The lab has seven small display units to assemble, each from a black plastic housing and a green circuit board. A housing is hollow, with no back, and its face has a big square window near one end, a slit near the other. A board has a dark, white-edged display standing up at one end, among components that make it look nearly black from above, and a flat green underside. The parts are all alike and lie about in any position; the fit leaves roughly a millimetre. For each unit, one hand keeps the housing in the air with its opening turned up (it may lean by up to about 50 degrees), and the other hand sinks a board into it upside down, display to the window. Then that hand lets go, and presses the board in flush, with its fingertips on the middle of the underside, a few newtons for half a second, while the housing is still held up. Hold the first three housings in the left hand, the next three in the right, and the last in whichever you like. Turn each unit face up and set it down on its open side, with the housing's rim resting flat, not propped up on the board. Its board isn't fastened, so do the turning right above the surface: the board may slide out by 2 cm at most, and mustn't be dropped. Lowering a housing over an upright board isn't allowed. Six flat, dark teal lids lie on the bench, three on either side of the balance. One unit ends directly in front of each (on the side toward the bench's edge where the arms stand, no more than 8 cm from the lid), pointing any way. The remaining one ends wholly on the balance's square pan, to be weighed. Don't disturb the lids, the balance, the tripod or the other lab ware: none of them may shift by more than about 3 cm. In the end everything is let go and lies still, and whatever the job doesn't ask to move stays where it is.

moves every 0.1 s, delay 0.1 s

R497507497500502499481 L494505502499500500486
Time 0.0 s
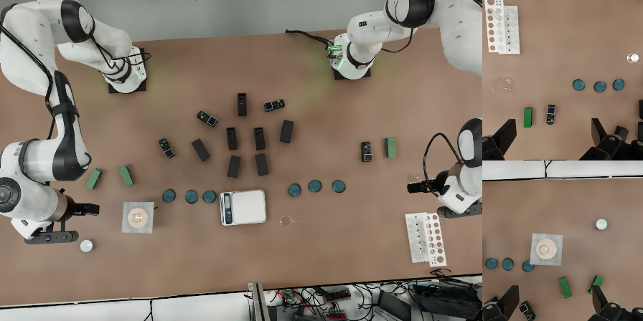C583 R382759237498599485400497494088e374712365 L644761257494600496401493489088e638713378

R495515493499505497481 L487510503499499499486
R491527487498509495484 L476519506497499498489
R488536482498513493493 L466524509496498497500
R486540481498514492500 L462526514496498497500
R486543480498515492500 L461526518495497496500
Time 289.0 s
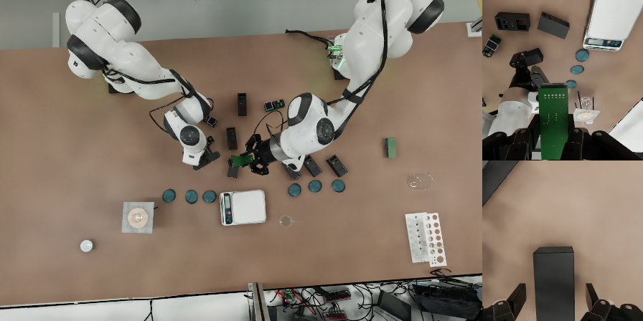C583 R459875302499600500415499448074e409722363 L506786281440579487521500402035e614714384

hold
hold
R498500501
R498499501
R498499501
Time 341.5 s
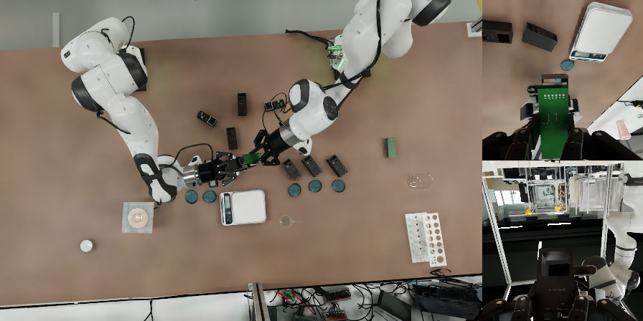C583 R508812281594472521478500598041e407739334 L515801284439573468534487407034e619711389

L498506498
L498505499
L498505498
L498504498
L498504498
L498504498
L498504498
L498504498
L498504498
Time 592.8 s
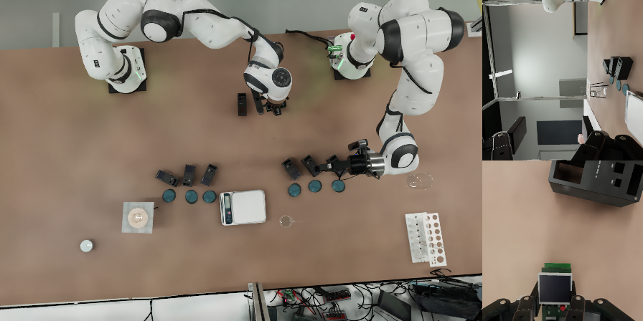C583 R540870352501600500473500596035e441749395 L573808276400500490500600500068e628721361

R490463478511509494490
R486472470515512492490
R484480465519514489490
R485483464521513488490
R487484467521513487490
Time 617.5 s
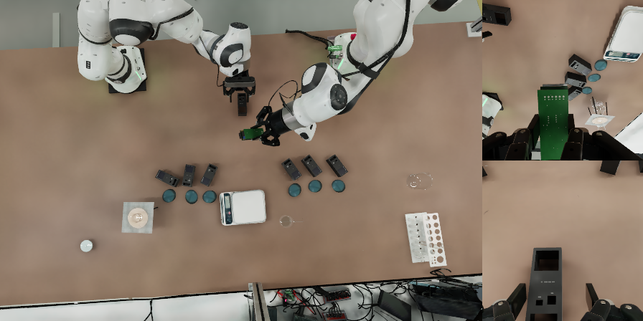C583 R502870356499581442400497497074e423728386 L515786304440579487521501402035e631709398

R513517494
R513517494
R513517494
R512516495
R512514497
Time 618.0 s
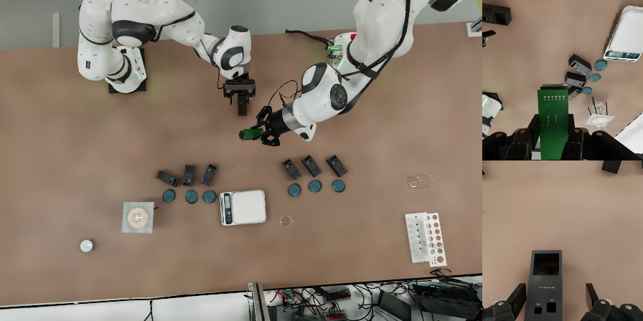C583 R502872354499581442400497497074e425729385 L515786304440579487521501402035e631709398

R512512498
R512511499
R512511499
R512511499
R510510499
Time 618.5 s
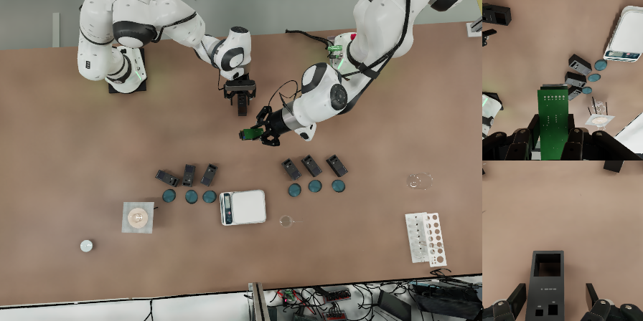C583 R503874353500581442400498497074e426729385 L515786304440579487521500402035e631709398

R507508499
R504505500
R502501501
R500499502
R499497502
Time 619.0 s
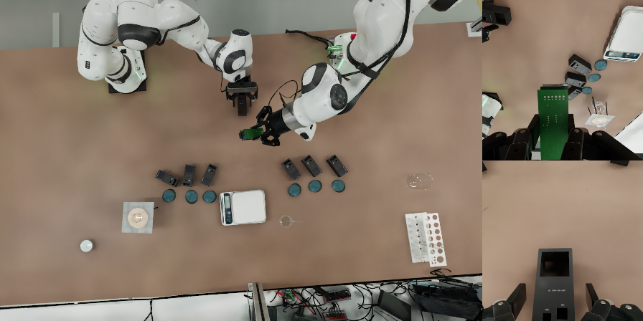C583 R506877353502582442400500497074e428732384 L515786304440579487521500402035e631709398

R499497501
R498497500
R498497500
R498497500
R498497500
R498497500
R498497499
R498497499
R498498500
R497498500
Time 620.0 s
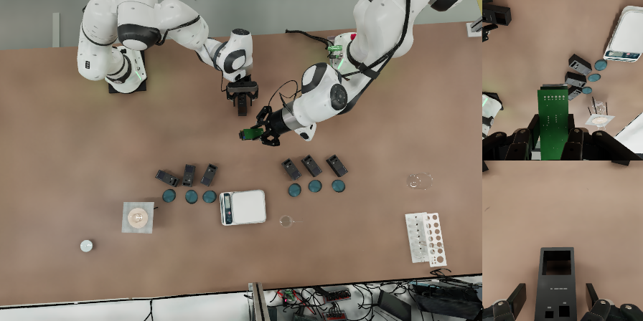C583 R506876353502582442400500497074e428732384 L515786304440579487521501402035e631709398

R497499500
R497500500
R497500500
R498500500
hold
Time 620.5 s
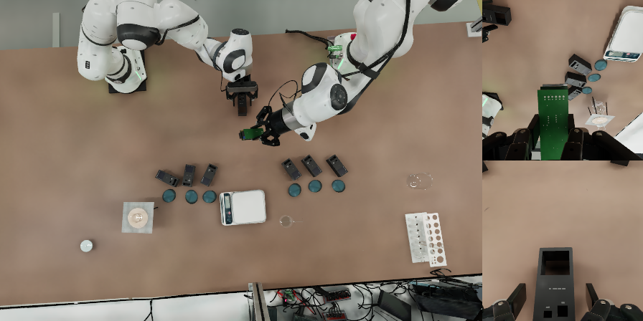C583 R506876353502582443400500497074e428731384 L515786304440579487521501402035e631709398

hold
hold
hold
R500500500500500500460
R500500500500500500460
R500500500500500500460
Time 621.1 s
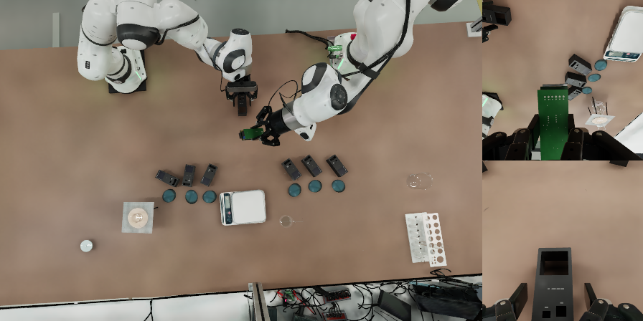C583 R505876353502582442400500497067e427731384 L515786304440579487521501402035e631709398

R500500500500500500460
R500500500500500500460
R500500500500500500460
R500500500500500500460
R500500500500500500460
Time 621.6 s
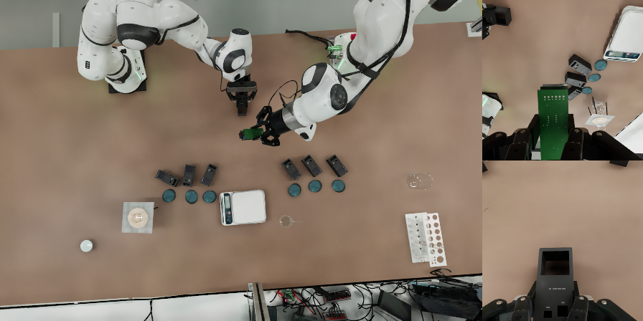C583 R505876353502582442400500497041e427731384 L515786304440579487521501402035e631709398

R500500500500500500460
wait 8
R500499500
R500498500
R500491500
R500485500
R500472500
R499461500
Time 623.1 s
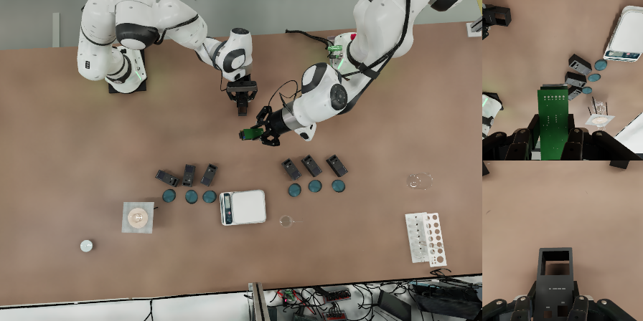C583 R506875353502582442400500497041e427731384 L515786304440579487521500402035e631709398

R496456500505502501490
R493454498509504500490
R489460494516507499490
R487465490520509498490
R487471488524510496490
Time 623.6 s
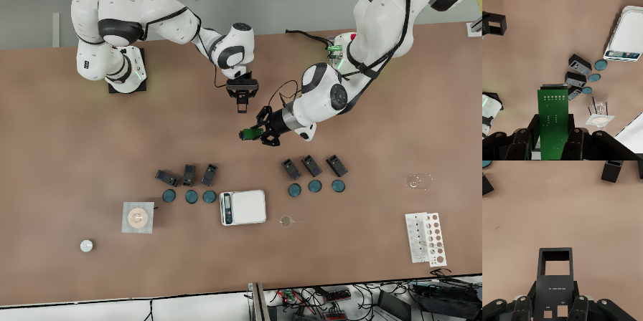C583 R505859352500586449400501503041e417723383 L515786304440579487521500402035e631709398

R489474488525510494490
R491476489525511493490
R493477490524511492490
R495478491524512490490
R496478491523512489490
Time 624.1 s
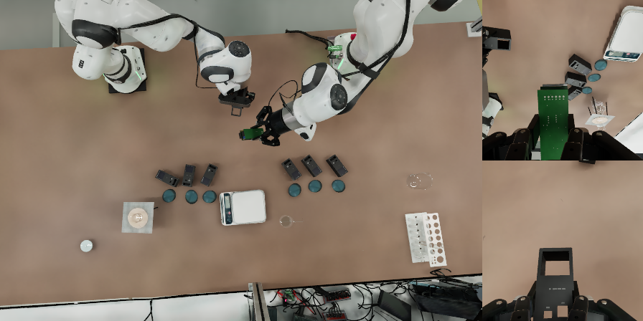C583 R500850346499597477402503519041e405717379 L515786304440579487521500402035e631709398

R497479490522512488490
R498480488521512487490
R500481487521512486490
R501483486520513485490
R502484485519513484490
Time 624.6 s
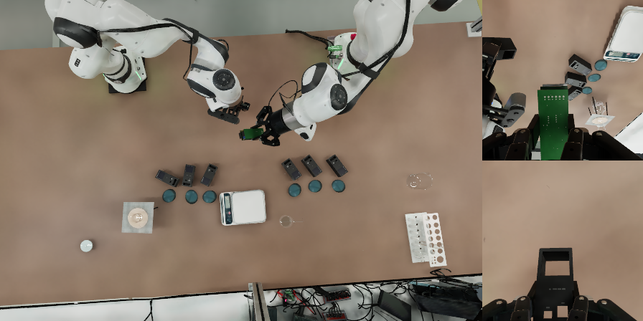C583 R498842343510599506407507537041e397714377 L515786304440579487521500402035e631709398

R502485484518513483490
R503486483518512483490
R503487481518512482490
R503487480518512482490
R503488480518512482490
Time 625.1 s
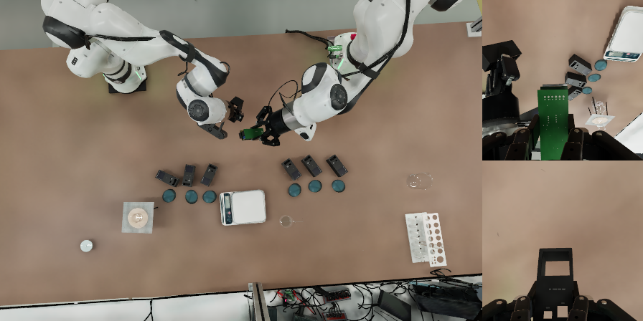C583 R498837338533591527417514553041e393713376 L515786304440579487521500402035e631709398

R505488480518511482490
R506488480517511481490
R508489479517511481490
R509492477517511481490
R510494475517511481490
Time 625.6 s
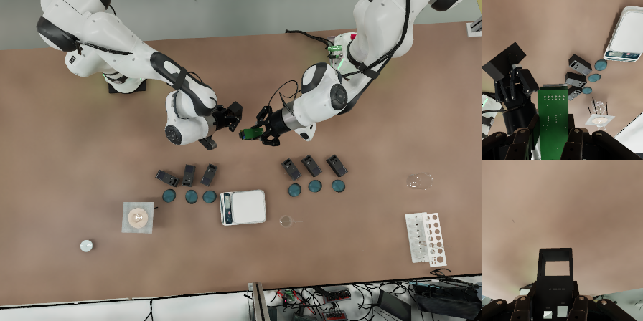C583 R499832334557572539429519568041e392713372 L515786304440579487521500402035e631709398

R512496473517511481490
R513496472517511480490
R514496470517511480490
R516495468517511480490
R517494467516511480490
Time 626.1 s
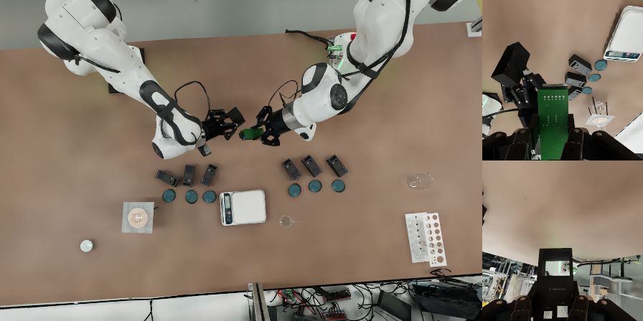C583 R501827328577546544443519580041e394715366 L515786304440579487521500402035e631709398

R519493465516511480490
R520493464516511480490
R521492463516511480490
R521491462516511480490
R521490461516511480490
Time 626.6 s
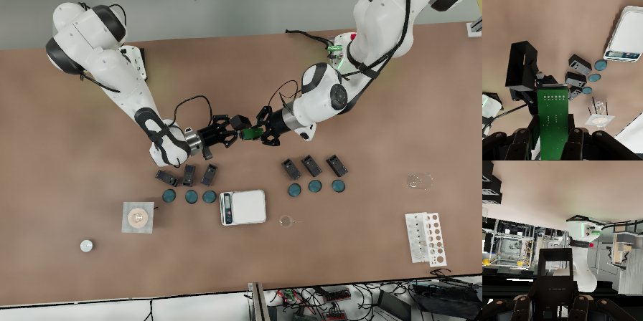C583 R506821321590514540458514590041e398720356 L515786304440579487521500402035e631709398

R521490461516511480490
R522489461516511480490e514530460
R523489462515511480490e513531460
R520491465513509483490
R517494468511508485490
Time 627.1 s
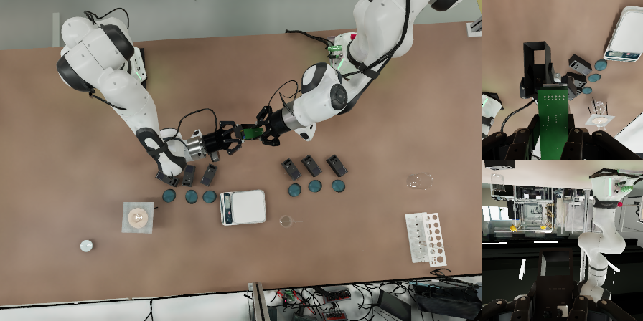C583 R512812312594483528472505596041e402727346 L515786304440579487521500402035e631709398

R513500475508506490490
R509504480505504494490
R507506484503502498490
R505507486
R504506487
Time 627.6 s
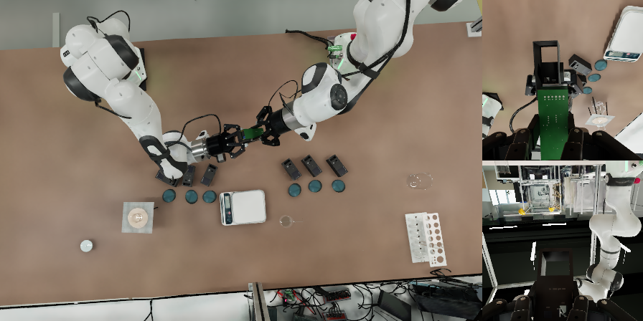C583 R515810308593472523477501597041e404731341 L515786304440579487521500402035e631709398

R504507488
R503508489
R503507492
R503505495
R502502498
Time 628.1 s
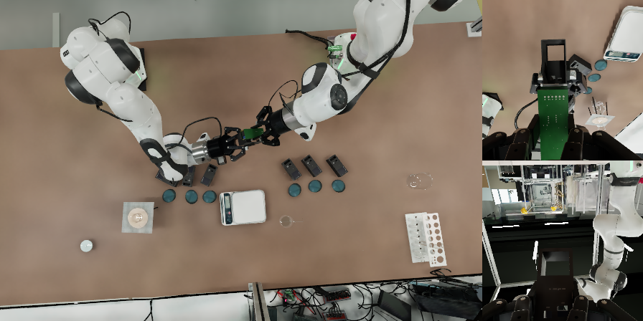C583 R516811305593471521478501598041e404733340 L515786304440579487521500402035e631709398

hold
R500498501
R500498501
R499499501
R499499501
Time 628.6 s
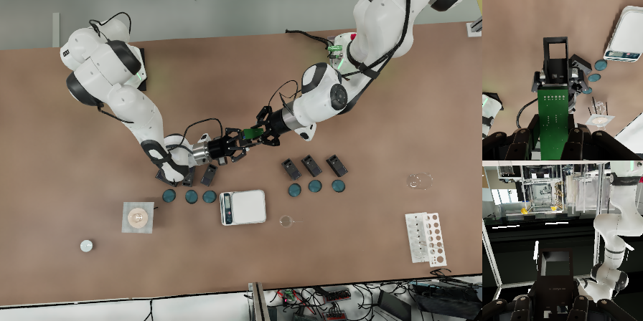C583 R516812304593471521478500598041e405733339 L515786304440579487521500402035e631709398

hold
R499499501
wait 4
R499499502
R499499502
R499500502
R499501502
hold
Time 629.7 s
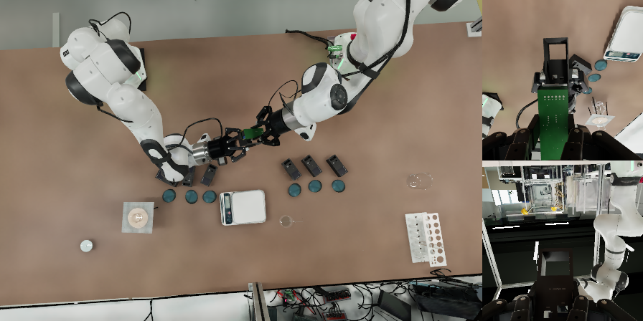C583 R516811304593471521478500598041e404733339 L515786304440579487521500402035e631709399

hold
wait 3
L502503500499499500490
L505506501498498500490
L510512502496496500490
L515517503494494499490
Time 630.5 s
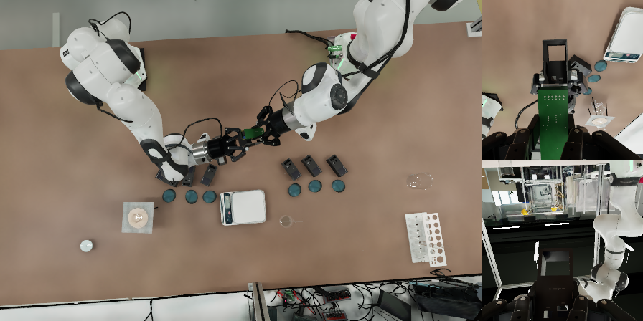C583 R516812304594472521478500598041e404733339 L516787304440579487522500402035e632709399

L519521506492493499490
L519522508492493499490
L517517507493494499490
L515514506494494499490
L512511504495494499490
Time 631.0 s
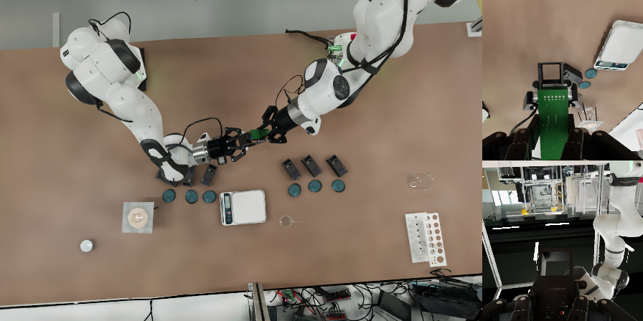C583 R516812305594472521478500598041e404733339 L522795305441578477528493404035e634708402

L510509504495495499490
L507506502496496499490
L504504501497496499490
L501504500498497499490
L499504499498497499490
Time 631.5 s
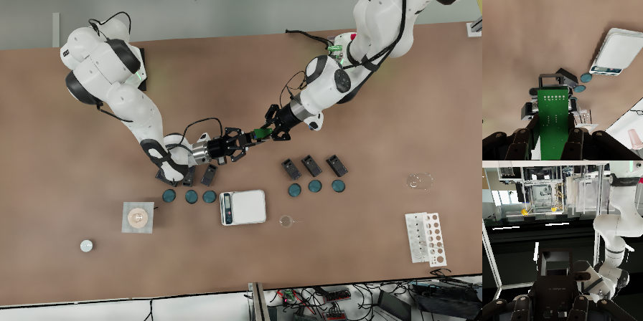C583 R516812304594472521478500598041e404733339 L525799307442577472531489406035e636708403

L498504498498497500490
L496504498
L495505498
L494505498
L493504498
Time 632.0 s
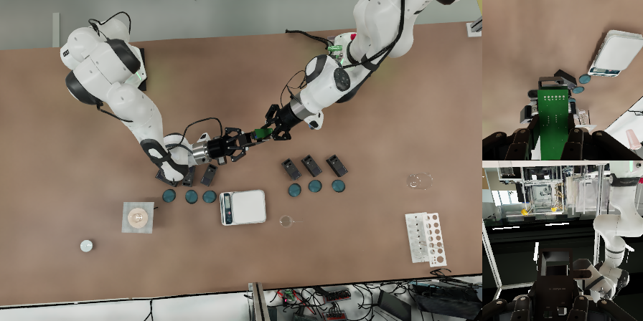C583 R516812304594472521478500598041e404733339 L525800307443577471532488406035e636708404

L492504498
L492503498
L492503498
L492502498
L492502498
L492502498
L494502498
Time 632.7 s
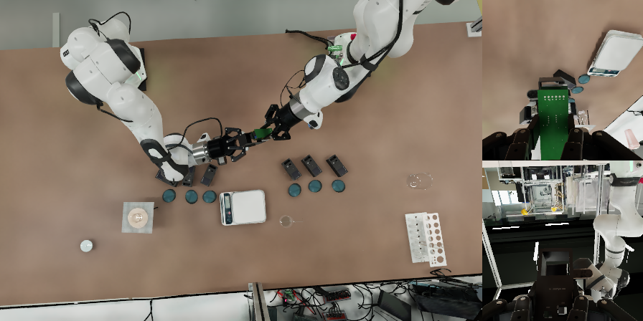C583 R516812304594472521478500598041e404733339 L525801307443577470533488406035e635708403

L496501498
L498499497
L498497497
L498497498
L499498499
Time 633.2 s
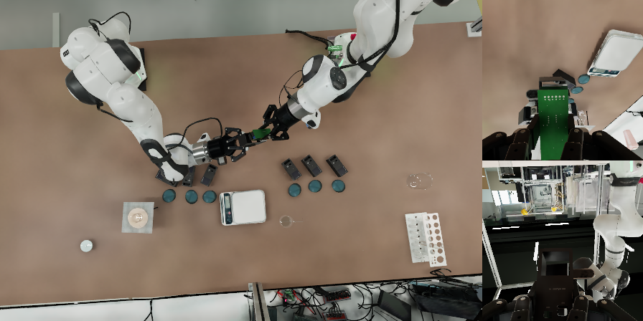C583 R516812304594472521478500598041e404733339 L524801307443577469534488407035e634708403

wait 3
L500501500
L500502500
L499503500
L499504500
L498504501
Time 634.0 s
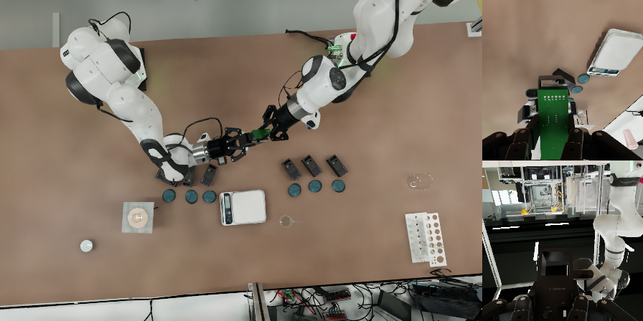C583 R516812304594472521478500598041e404733339 L523801306443576469534488407035e633708402

L497503501
L497502501
L497502500
L498501500
L498500500
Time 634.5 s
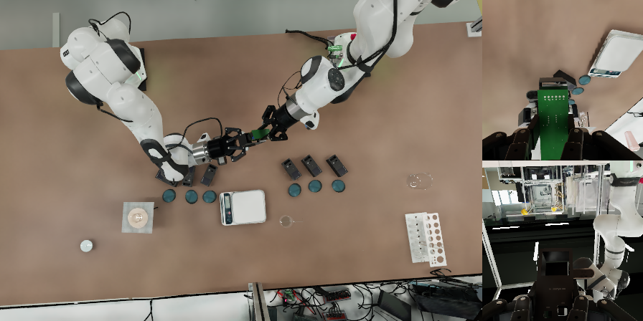C583 R516812304594472521478500598041e404733339 L523803307444577470534488407035e633708402

hold
hold
hold
hold
hold
hold
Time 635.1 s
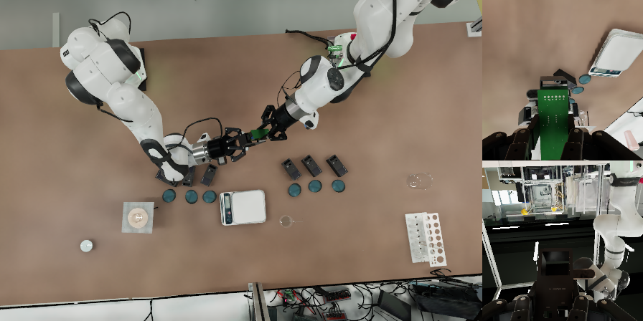C583 R516812304594472521478500598041e404733339 L522802307443577470534488407035e632708401

hold
hold
L501501500
L501501501
L501502502
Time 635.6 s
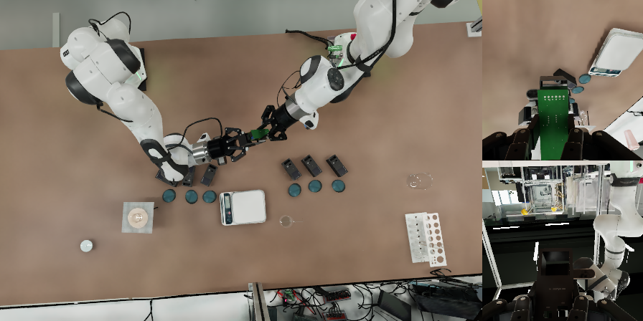C583 R516812304594472521478500598041e404733339 L522802307443576469534488407035e632708401

L501502503
L501502503
L501502503
L501502503
L501502503
L501502503
L501502503
L501502503
L501501502
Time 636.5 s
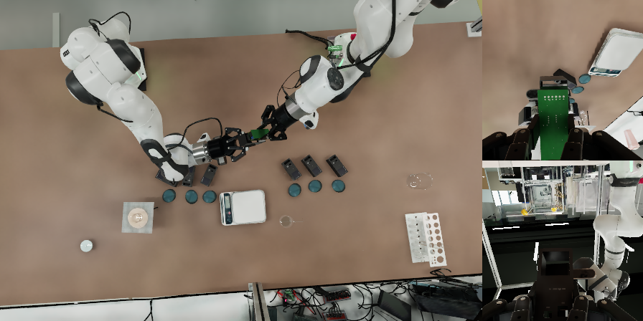C583 R516812304594472521478500598041e404733339 L522803307443576469534487407035e632708401

L501500502
R500498499 L501500502
R500498499 L501500502
R500498499 L501500502
R500498499 L501500502
R500498499
R500498499
R500498499
R500498499
R500498499
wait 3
L500499500501501500490
L500500500502502500490
L500501499502503501490
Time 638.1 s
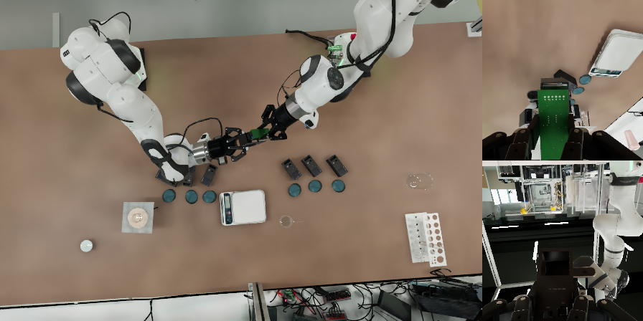C583 R516811305593471521478500597041e405733339 L522803307443576469534488407035e632708402

L499501499503503501490
L498501499503503500490
L498501498503503500490
L497501498502502500490
L497501499
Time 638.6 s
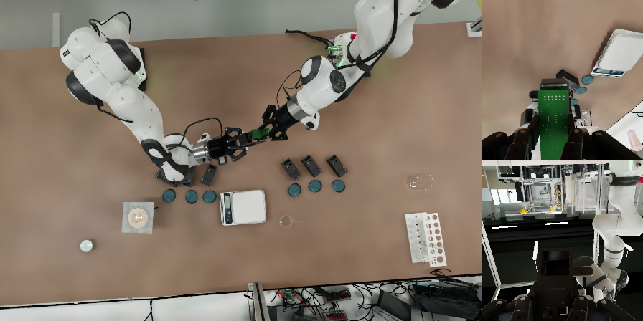C583 R516811305593471522478500597041e405733339 L523803307442576472532490406035e633708401

L497501499
L497501499
L497501499
L497501498
L497501499
